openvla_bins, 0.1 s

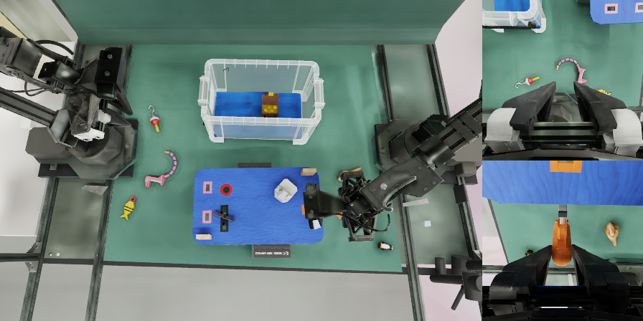R 264 122 735, 11 29 95, -3 -96 29, 26. L -236 -91 620, 43 28 86, -1 95 -30, 23. Camera 873, -1 -30 -95

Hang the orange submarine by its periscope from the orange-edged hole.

125 128 129 128 128 128 0 128 128 128 128 128 128 78
